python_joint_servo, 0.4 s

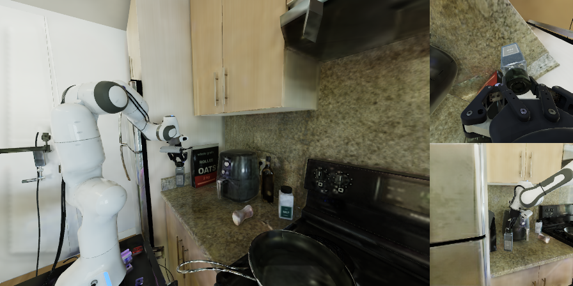R joints 25 -7 10 -130 4 141 -7, 468 337 241, 23 19 -95, -61 79 1, 51. Camera 27 -647 530, 61 78 -14, 79 -61 -2
arm.servo_j([0.440, -0.117, 0.176, -2.265, 0.062, 2.457, -0.116])
arm.gripper.move(0.051)

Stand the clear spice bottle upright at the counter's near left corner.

arm.servo_j([0.475, 0.063, 0.225, -2.112, -0.054, 2.477, 0.031])
arm.gripper.move(0.010)
